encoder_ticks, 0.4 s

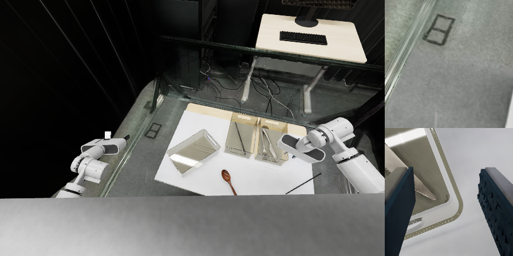R joints -78 57 70 -100 17 89 59, 417 -471 112, 26 -24 -94, -62 -79 3, 34. L joints -82 -91 104 -98 18 44 -21, 524 411 132, 75 0 -67, 1 -100 1, 94. Torso joints 283. Base. Camera 60 -1 887, 56 2 -83, -1 -100 -3
1163,2694,2841,915,2242,3065,2719,34,1121,1012,3234,928,2254,2550,1805,94,283,0,0,2048

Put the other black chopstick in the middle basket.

957,2696,2917,834,2096,3047,2983,34,1121,1012,3234,928,2254,2550,1805,94,283,0,0,2048
